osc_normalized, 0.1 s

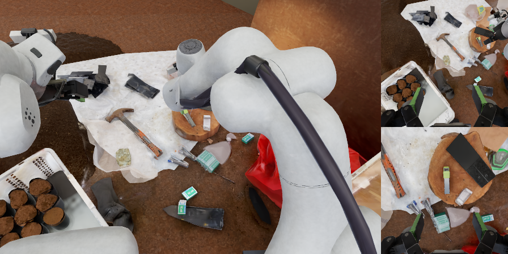R 611 -8 206, 14 -1 -99, 49 -87 8, 88. L 347 302 588, 49 -2 -87, 4 -100 5, 88. Camera -111 17 1144, 55 -2 -83, -3 -100 0

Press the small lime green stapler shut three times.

done
